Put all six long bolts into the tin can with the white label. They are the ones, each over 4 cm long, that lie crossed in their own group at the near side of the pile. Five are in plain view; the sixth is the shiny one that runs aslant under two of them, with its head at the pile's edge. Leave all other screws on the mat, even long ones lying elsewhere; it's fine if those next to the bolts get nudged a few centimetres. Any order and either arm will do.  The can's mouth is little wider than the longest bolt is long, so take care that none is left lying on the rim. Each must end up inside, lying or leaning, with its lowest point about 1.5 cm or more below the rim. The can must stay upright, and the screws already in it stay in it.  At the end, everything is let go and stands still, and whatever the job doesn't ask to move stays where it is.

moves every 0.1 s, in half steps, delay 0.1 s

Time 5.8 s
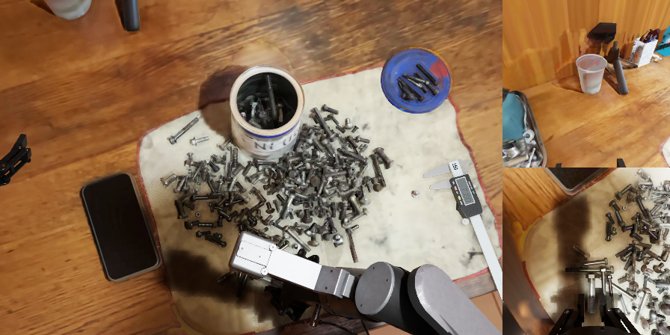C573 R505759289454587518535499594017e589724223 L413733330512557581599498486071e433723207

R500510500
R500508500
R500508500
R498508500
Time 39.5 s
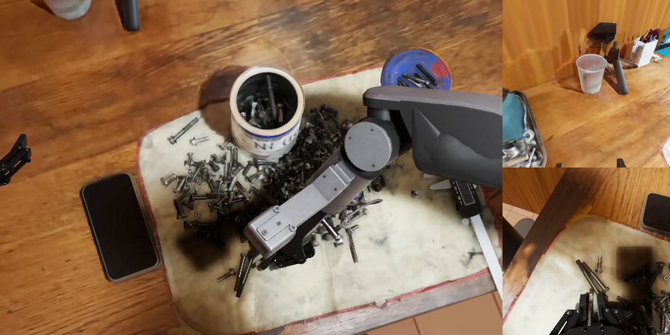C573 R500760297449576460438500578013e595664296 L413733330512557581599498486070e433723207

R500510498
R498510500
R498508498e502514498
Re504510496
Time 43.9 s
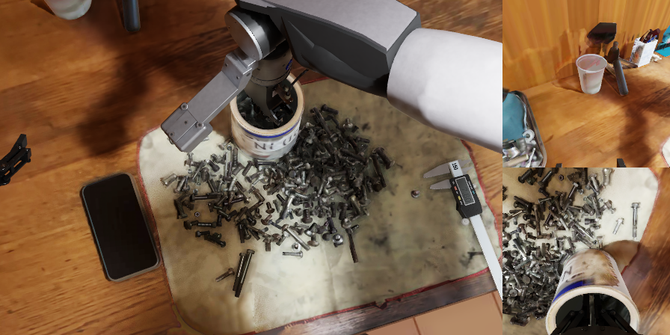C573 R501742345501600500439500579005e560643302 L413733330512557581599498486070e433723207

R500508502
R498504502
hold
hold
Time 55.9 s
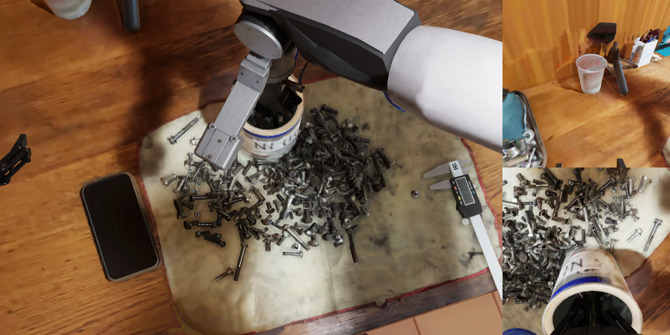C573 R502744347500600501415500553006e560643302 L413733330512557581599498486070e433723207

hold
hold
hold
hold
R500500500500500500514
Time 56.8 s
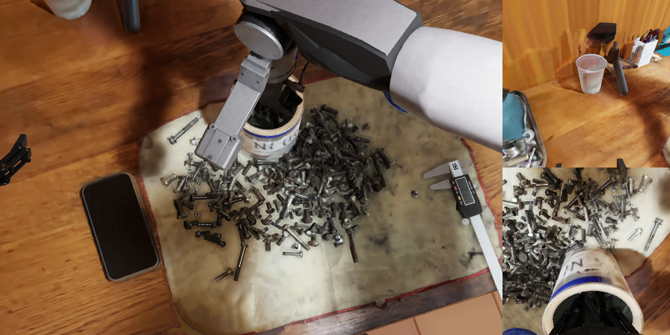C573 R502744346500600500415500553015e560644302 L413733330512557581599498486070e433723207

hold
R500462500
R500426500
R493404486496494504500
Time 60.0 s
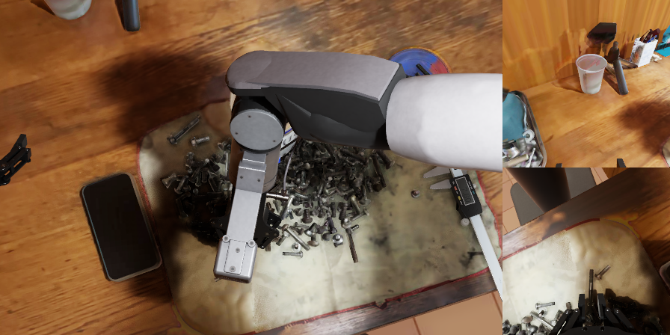C573 R494754299492591459402501520015e562650303 L413733330512557581599498486070e433723207

hold
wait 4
R496514498500502502500
R496524494498504502500
R498526492498504500500
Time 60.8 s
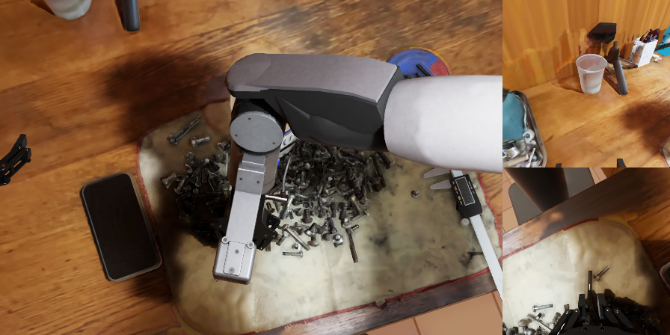C573 R493756298491591459402500521015e562651303 L413733330512557581599498486070e433723207

R498520496
R498516498
R500514500e508520500
R500514500e510520501
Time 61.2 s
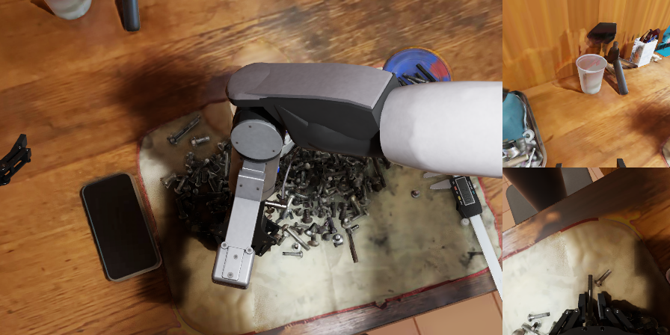C573 R493760298491591459402500522015e561654303 L413733330512557581599498486070e433723207

R498512498
R500512498
R498508500
R500504500
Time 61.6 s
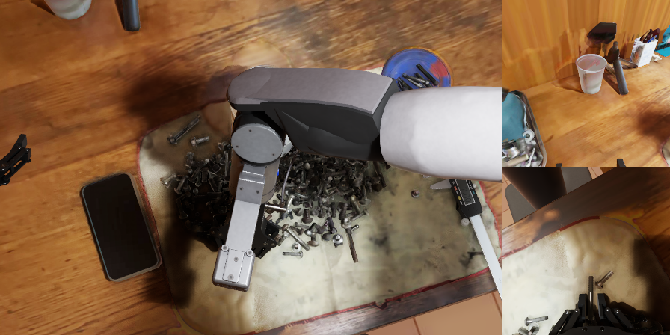C573 R493761298490590459403500522015e562657303 L413733330512557581599498486070e433723207

R500504500
R500504500500502500486
R500504500500502500486
R502502500500502500495
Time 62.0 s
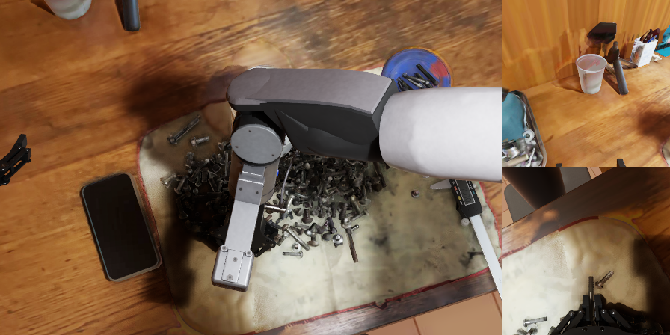C573 R493762297490590458403500523005e562657303 L413733330512557581599498486070e433723207

hold
hold
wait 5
R502466504506502498496
R504432506510506497496
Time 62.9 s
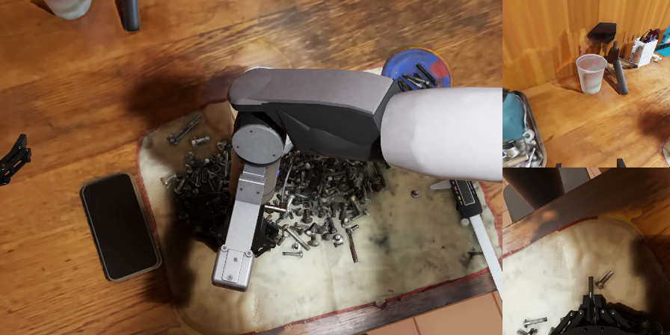C573 R493760297490591460403501524005e563654303 L413733330512557581599498486070e433723207

R501402526514510497496
R504392544518512495496
R507394562522514495496
R508398571522514495496
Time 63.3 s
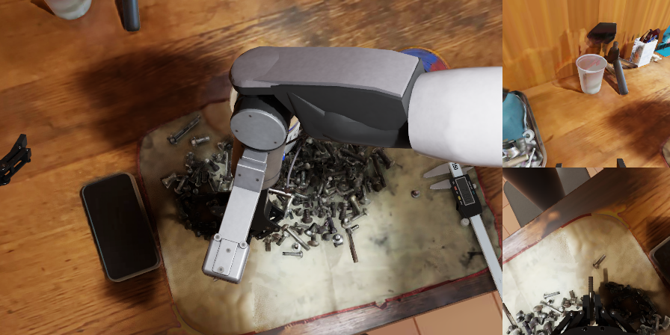C573 R495741305491596472406501533005e568641301 L413733330512557581599498486070e433723207

R512410581522514493496
R511418589522514493496
R511438583518512495496
R508456573514510495496
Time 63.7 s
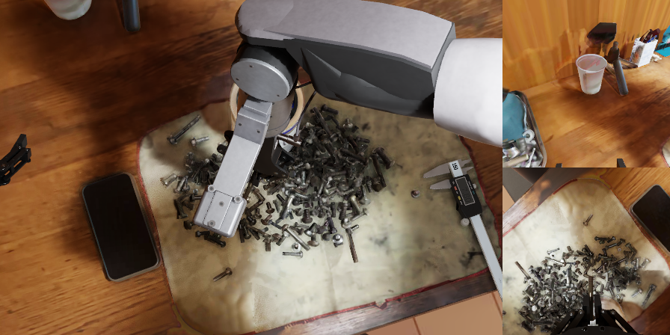C573 R498725321494599486410501543005e569631299 L413733330512557581599498486070e433723207

R510466569512510495496
R505478546508506496496e480474491
R507488548508506496496e474478493
R510492565512508493496
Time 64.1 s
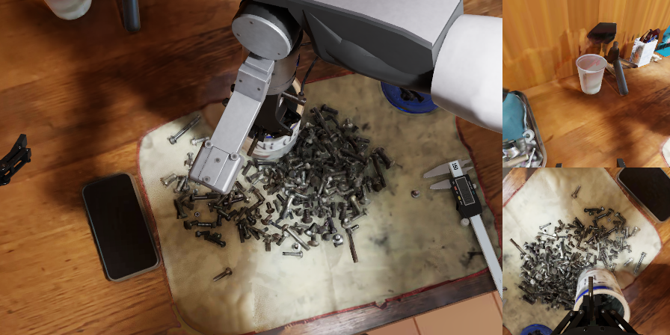C573 R500721332497600493412501548005e566628298 L413733330512557581599498486070e433723207

R512494571512510493496
R511516561508506494496
R509538555506504496496
R504558528
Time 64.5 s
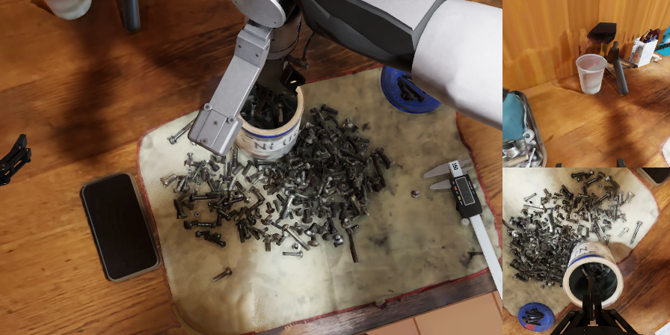C573 R502723346501600500415500553005e562630298 L413733330512557581599498486070e433723207

R500564506
R500542496
R500534498
R498534502
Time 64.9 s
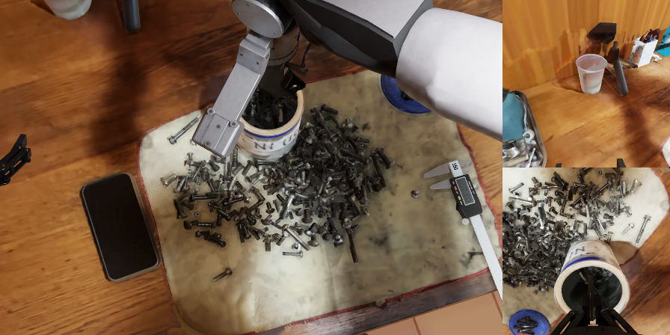C573 R502733347501600501415500553005e560636300 L413733330512557581599498486070e433723207

R498538498e502532508
R498526498e506526506
R496520496
R498516500
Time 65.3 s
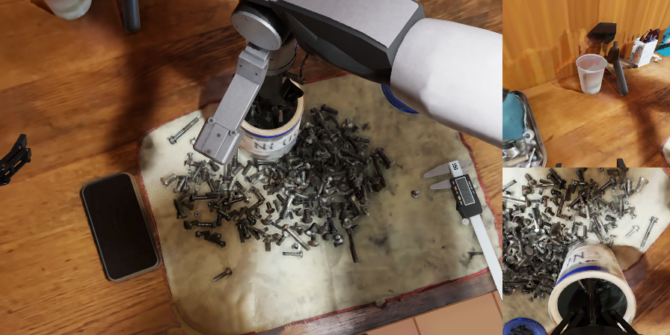C573 R502739346501600500415501553005e560640301 L413733330512557581599498486070e433723207

R498516500
R498514498
R498512500
R498512500
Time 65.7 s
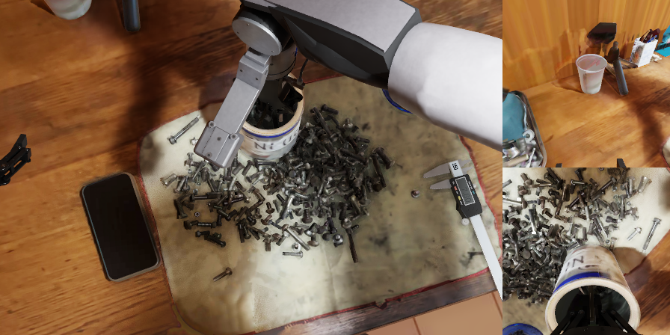C573 R502742346501600500415501553005e559642302 L413733330512557581599498486070e433723207

R498514500
R498510500
Re506510502
Re506508502
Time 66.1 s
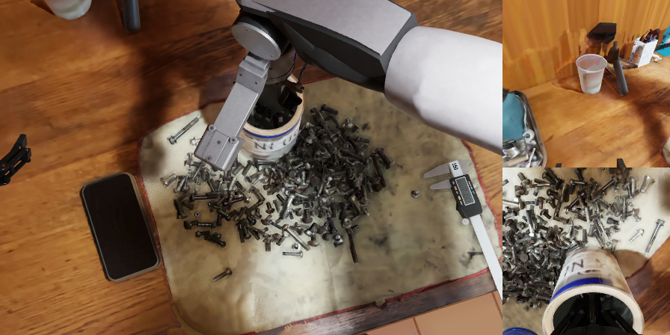C573 R502744346502600501415501553005e559643302 L413733330512557581599498486070e433723207

hold
hold
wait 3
R500498500500500500514
R500498500500500500512
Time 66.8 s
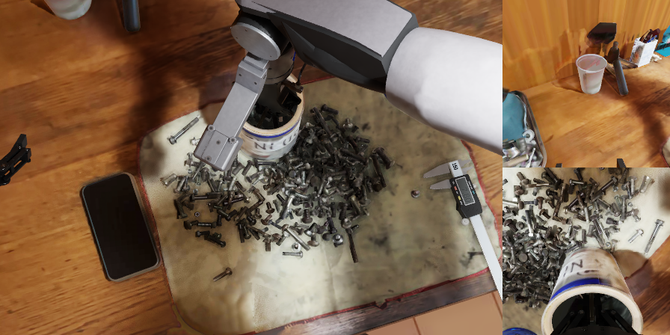C573 R502744346501600500415501553007e559644302 L413733330512557581599498486070e433723207

R500500500500500500509
hold
hold
hold
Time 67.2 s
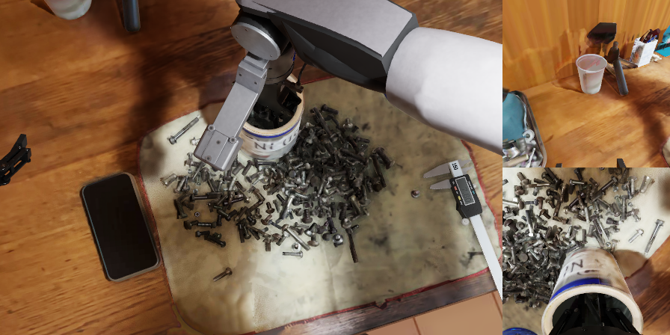C573 R502744346501600500415501553016e560643302 L413733330512557581599498486070e433723207

R500462500
R500424500
R498404508500504504500
R501406510498508504500
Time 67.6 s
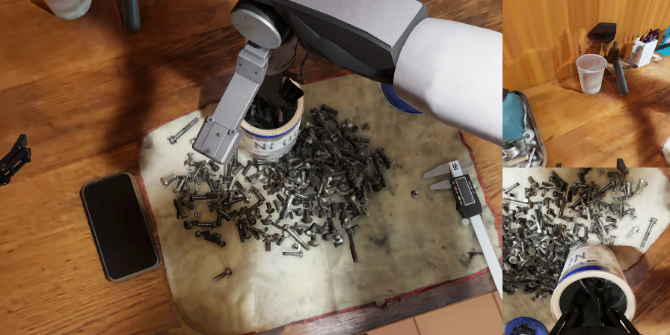C573 R502732346501600499416501554016e561639301 L413733330512557581599498486070e433723207

R518422533494514506540
R529436556491518510540
R529464554494516508540
R518486535496510506522e490500499
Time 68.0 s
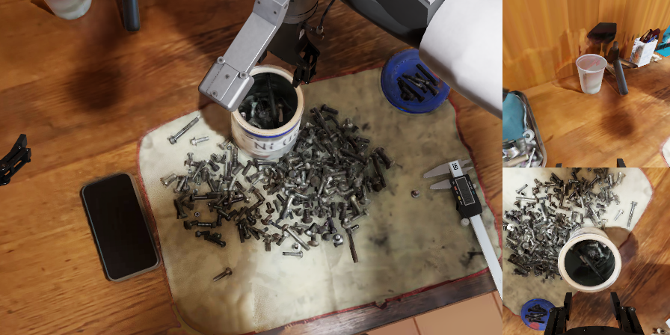C573 R508719355496600494422501563060e563636301 L413733330512557581599498486070e433723207

R509496519496506504510e486496499
R513496521
R509496517500502502500
R505498510
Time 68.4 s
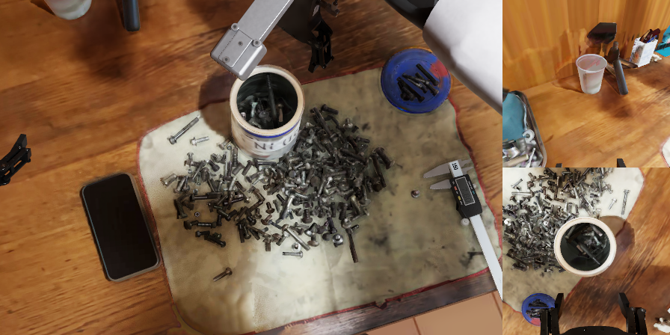C573 R509718358494600493424500565070e561637301 L413733330512557581599498486070e433723207

R506498508498504502500
R506498508
R503498510498502502500
R504498508
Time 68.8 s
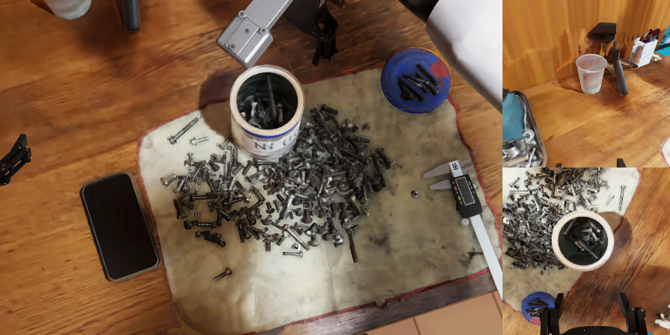C573 R510718360491599491426500567070e561638301 L413733330512557581599498486070e433723207

R506498506
hold
hold
hold
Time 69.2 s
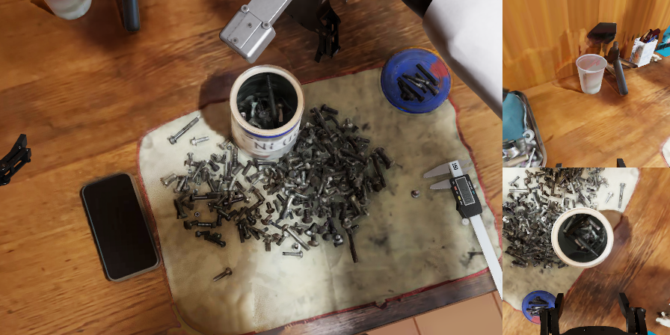C573 R511718361492599492426500567070e559637301 L413733330512557581599498486070e433723207

hold
hold
hold
hold
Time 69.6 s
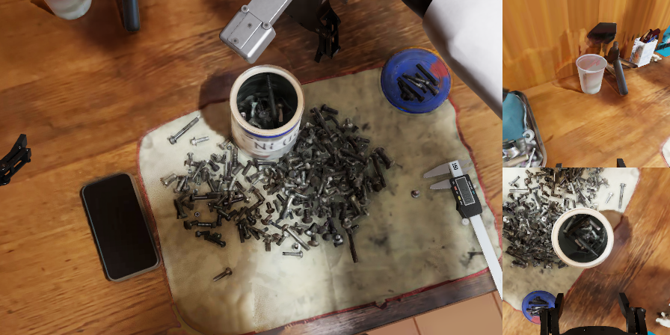C573 R511718361492599491426500567070e559637301 L413733330512557581599498486070e433723207

hold
hold
hold
hold
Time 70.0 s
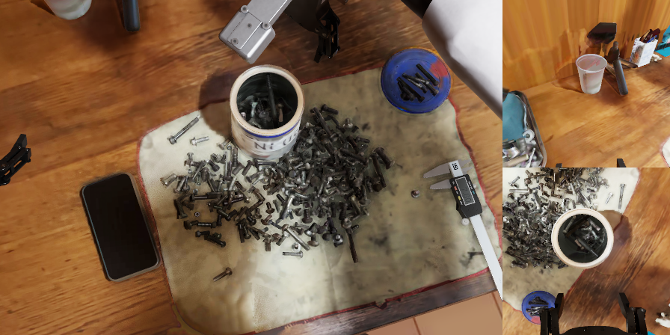C573 R511718361492599491426500567070e559637301 L413733330512557581599498486070e433723207

hold
hold
hold
hold
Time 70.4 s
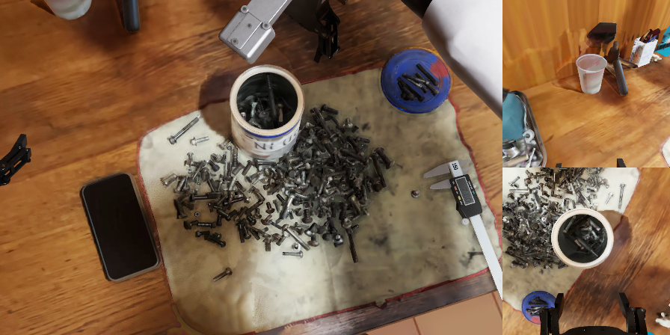C573 R511718361492599491426500567070e559637301 L413733330512557581599498486070e433723207

done
